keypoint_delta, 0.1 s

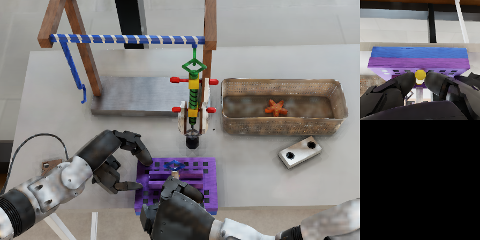R -24 649 262, -2 71 71, -100 0 -3, 10, tips -18 91 121, -16 109 113, -53 60 57. L -85 659 321, 74 64 -21, 27 0 96, 38, tips 4 58 128, 3 105 132, 42 40 58. Camera 702, -2 83 55, 100 2 0

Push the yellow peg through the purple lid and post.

R500500507496500500505500500t500500500i500500500m500500500 L500500500501500506498500494t500501500i500500500
